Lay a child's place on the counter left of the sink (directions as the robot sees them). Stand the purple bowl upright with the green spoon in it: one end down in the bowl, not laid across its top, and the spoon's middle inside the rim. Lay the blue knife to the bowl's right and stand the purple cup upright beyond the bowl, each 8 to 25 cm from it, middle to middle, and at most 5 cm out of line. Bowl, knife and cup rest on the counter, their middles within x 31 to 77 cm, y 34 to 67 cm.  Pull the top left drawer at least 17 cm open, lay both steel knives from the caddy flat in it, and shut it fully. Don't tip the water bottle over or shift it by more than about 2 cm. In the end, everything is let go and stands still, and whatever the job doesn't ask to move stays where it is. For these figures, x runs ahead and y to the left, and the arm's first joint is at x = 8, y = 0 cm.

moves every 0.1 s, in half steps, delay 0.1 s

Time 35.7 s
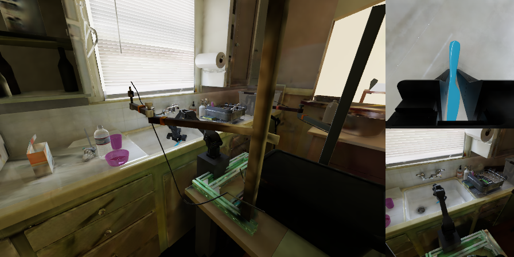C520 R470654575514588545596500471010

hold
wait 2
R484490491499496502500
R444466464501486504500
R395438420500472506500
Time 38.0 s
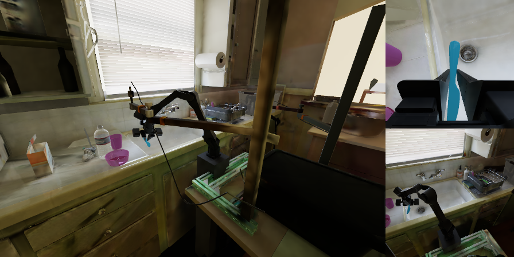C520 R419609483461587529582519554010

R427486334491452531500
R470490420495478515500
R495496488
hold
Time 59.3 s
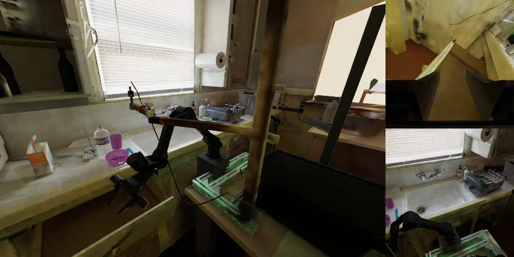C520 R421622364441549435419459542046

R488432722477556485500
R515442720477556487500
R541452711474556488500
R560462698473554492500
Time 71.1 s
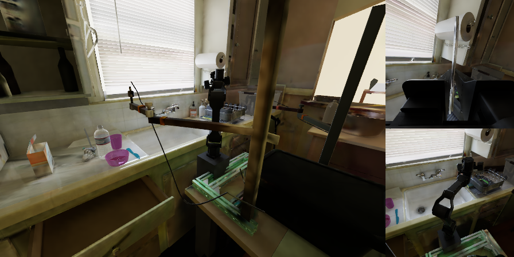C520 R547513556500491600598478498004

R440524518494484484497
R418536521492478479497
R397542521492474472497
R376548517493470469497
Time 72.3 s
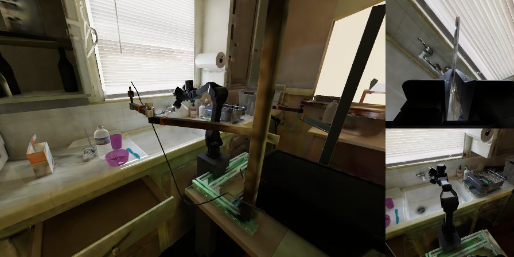C520 R463545546432519571534423554004

R321588344528430454497
R337588319534428458497
R359590301537426461497
R383590285539424466497
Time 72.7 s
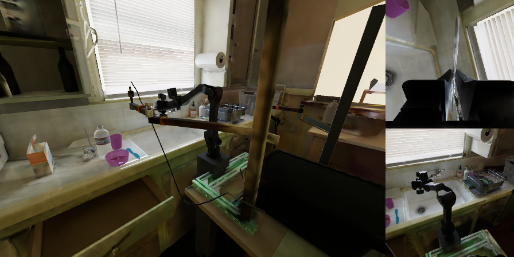C520 R428562513413533536483410541004

R409588276542422471497
R434588269545422476497
R460584266543422482497
R486580270543422488497
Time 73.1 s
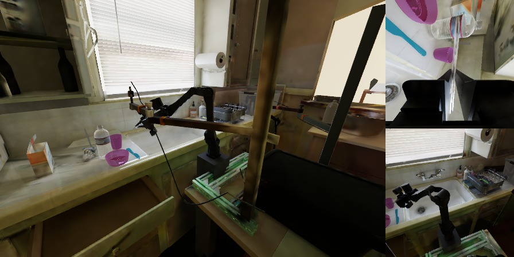C520 R411579467411546497454411495004

R511578282542424492497
R530574296539428495497
R545570309536432498497
R556562327533434502497
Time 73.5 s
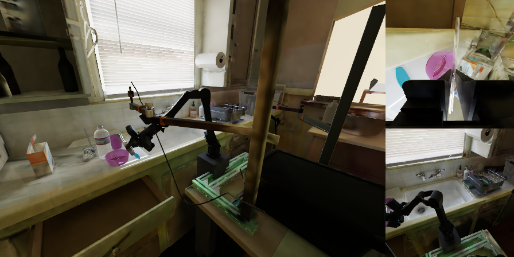C520 R414594423424556466465422449004

R564556348530440503497
R568550372526446504497
R568546391522452504497
R561538414517460505497
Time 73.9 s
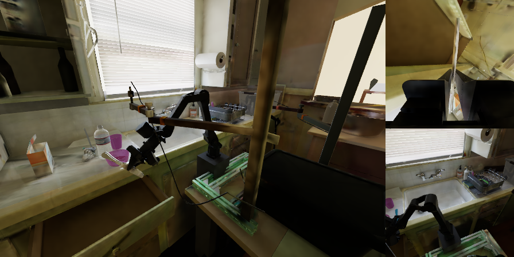C520 R427605394441563450493434425004

R549528433513468506497
R537520455510476503497
R522512475506486502497
R509506490
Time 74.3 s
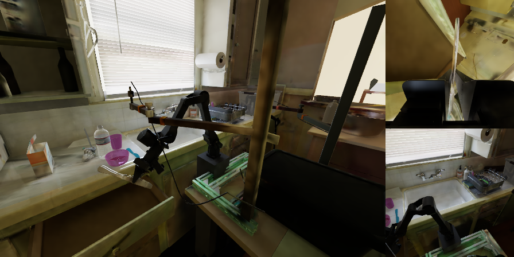C520 R436610382451566443511440421004

R502502499
R499502502
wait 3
R496508499502500499497
R483530493509498492497
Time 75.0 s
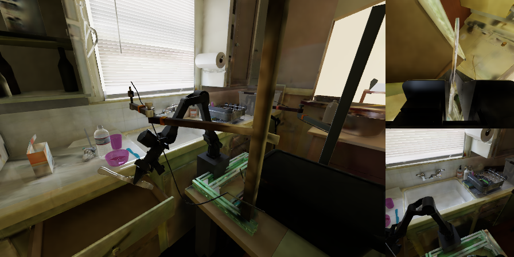C520 R436611381452567443512441420004

R471562487515496484497
R464588487520492477497
R464608489521492473497
R469620491523490471497
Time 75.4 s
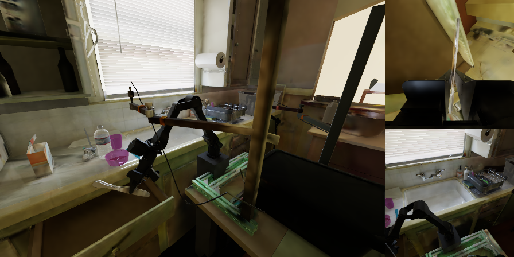C520 R431625379462578449508448415004

R476624495521490471497
R485612500518490474497
R495590503515494479497
R499556504510496486497
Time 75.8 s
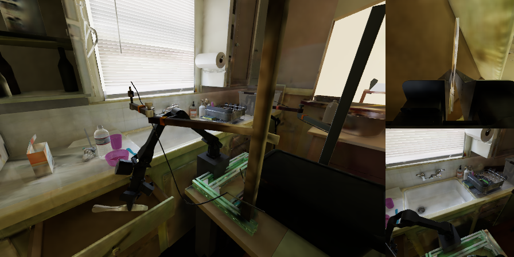C520 R428648379482589459504459409004

R502524501504498493497
hold
hold
hold
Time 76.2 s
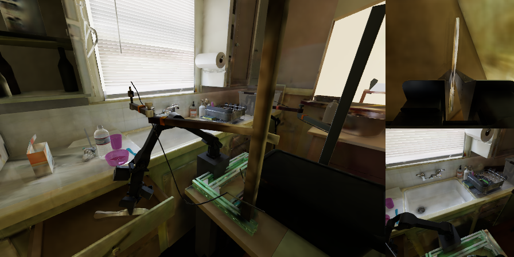C520 R428653379486591462504462408004

hold
R500504500
R500508500
R498510499
R500510500
R500508500
R500508500
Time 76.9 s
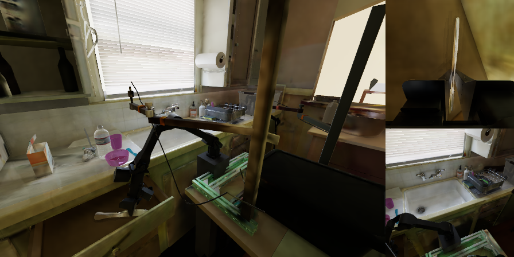C520 R428655379486591462504462408004

R500510500
R498508499
R498508499
R498508499
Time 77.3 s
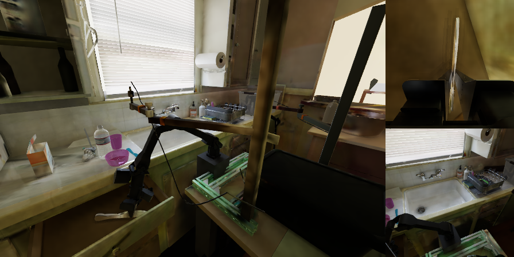C520 R428657379487591462504462408004

R501508498
R500500500499500502527
R500494500499500502527
R500496500500500500522
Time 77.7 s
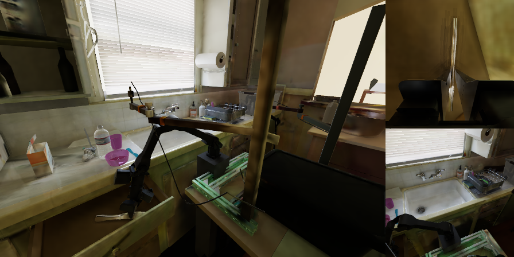C520 R428658379486591461504461408019

hold
hold
hold
hold
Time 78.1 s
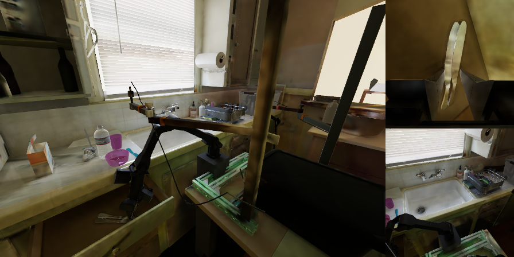C520 R428657379486591461504461408030

hold
hold
R477482480494504505500
R428438434480516517500
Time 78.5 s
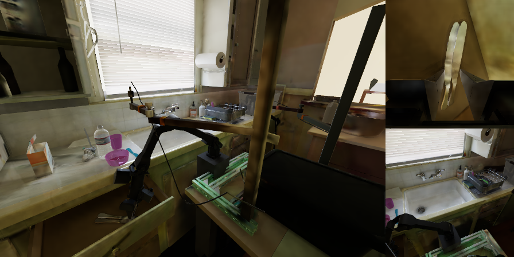C520 R427657379485591461504461408030

R395394399467524526500
R413402413468520522500
R460452461484508510500
R492490491
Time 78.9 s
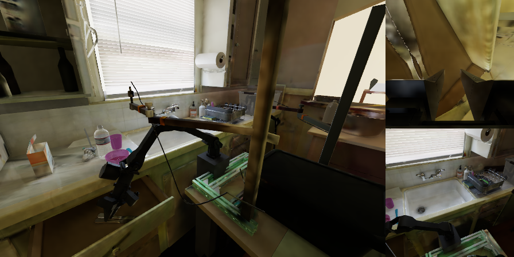C520 R411641363468580449499446416030

R500502500
R500500500
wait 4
R496494486498502501500
R488476448492508506500
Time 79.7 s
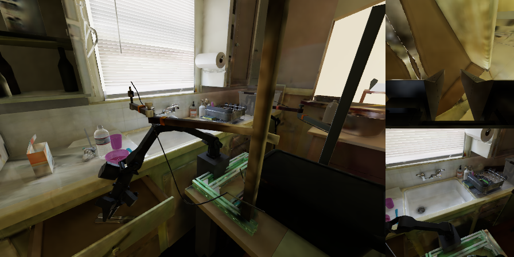C520 R410641363468580449499445416030

R483452397482514511500
R488428352473520513500
R499408330462522514500
R516398327457520512500
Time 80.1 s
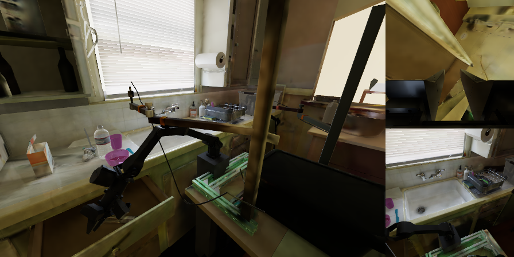C520 R407631341456569443495435424030

R533402343456516508500
R537416376461512503500
R527446425473508500500
R511478470488504498500
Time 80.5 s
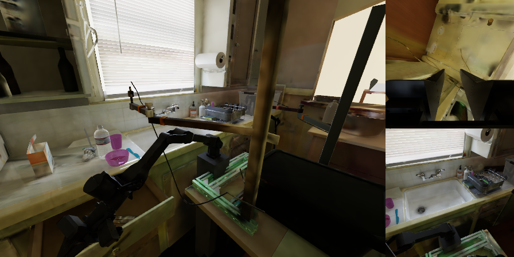C520 R413614311447550432492417445030

R499496496
hold
hold
hold
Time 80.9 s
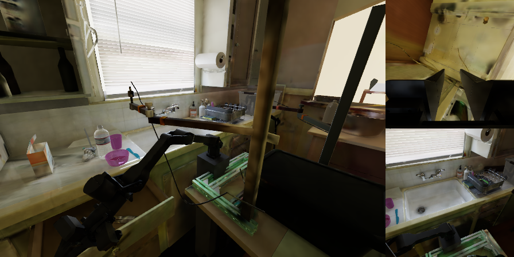C520 R413612309446548431491415448030

hold
R507522506502506494500
R522578523508522480500
R546644549517542463500
R565678576525556459500
R576674596527560466500
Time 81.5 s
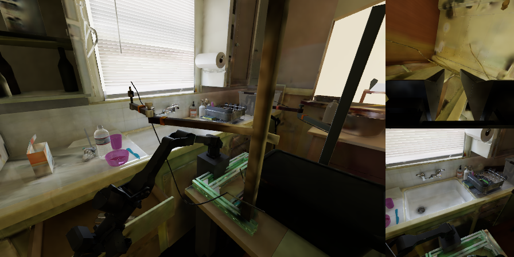C520 R420631317442562447468423445030

R569638596523554478500
R546582568516536488500
R518532530507516496500
R504504507
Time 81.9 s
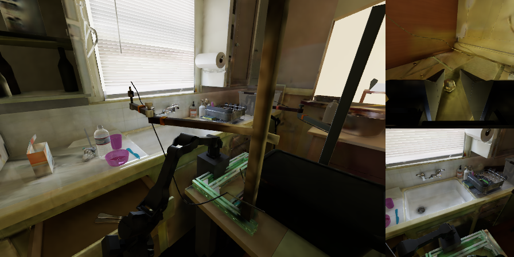C520 R432653333439575476442436449030

hold
hold
hold
hold
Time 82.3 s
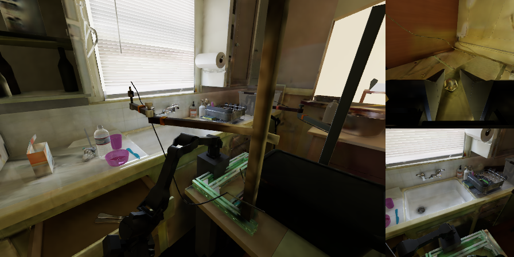C520 R432654334438575476442436449030

R494500507500500500486
R490500514501500502486
R484500520501502502500
R481500521
R481500521502502501500
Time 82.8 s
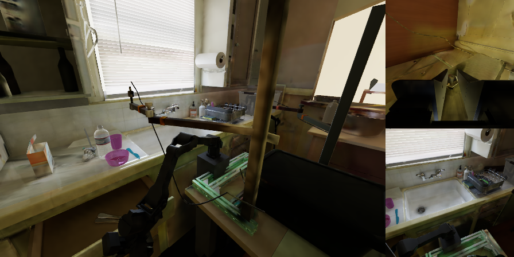C520 R430654336438575477442436449017

R478500525504504501500
R475500528503504503500
R474500530503504503500
R476500530
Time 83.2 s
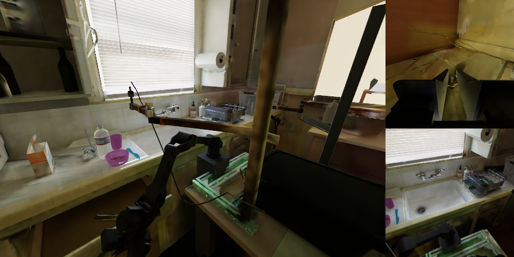C520 R427654340437575479442436449016

R477498529501504502500
R484498518
R484498518501504502500
R481500521
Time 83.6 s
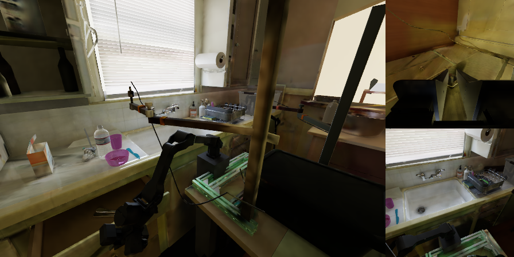C520 R423654344436574480442436450016

R480500525504504501500
R474498530504504501500
R475498528503504503500
R477498529
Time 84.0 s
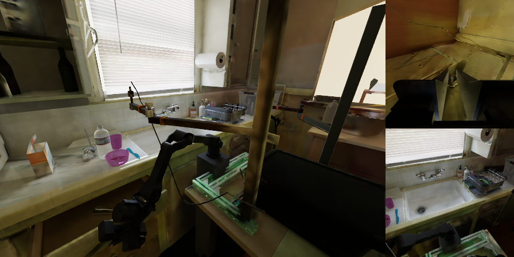C520 R420654348435574482442437449016

R479500527503504503500
R477500529
R484500520
R481498521501504502500
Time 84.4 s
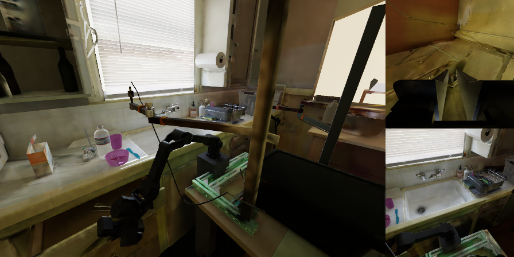C520 R416654353434573484442436449016

R480498523
R480500525504504501500
R475498528503504503500
R475498528503504503500
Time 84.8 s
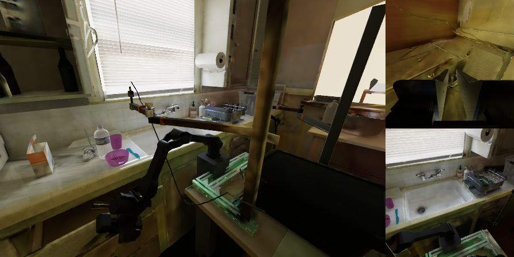C520 R413654356433573486442436450016

R477500529
R477498527503504503500
R477498527503504503500
R484498518
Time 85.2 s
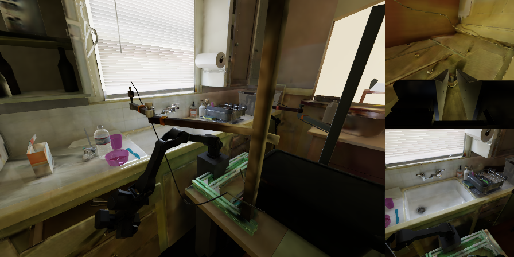C520 R409654361432572488442436449016

R484500520
R480498523
R477498527
R474498530
